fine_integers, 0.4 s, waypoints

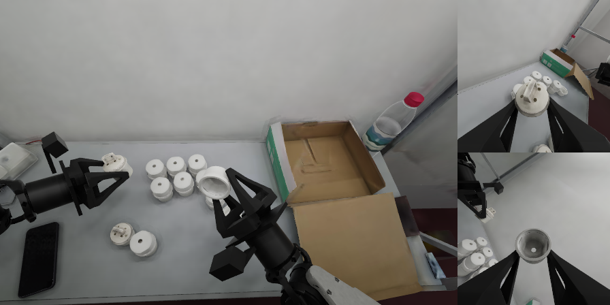R 449 -108 230, 74 60 30, 16 -59 79, 46. L 518 110 141, 53 -78 -32, -70 -62 35, 47. Camera 291 -103 565, 54 -4 -84, -3 -100 3
44866,-10778,23032,11752,12720,23277,4609,51798,10995,14117,19980,-6135,11665,4722

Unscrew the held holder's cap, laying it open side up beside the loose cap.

42377,-16052,18672,16744,10313,21937,164,56035,20710,8432,22900,-5402,14260,348
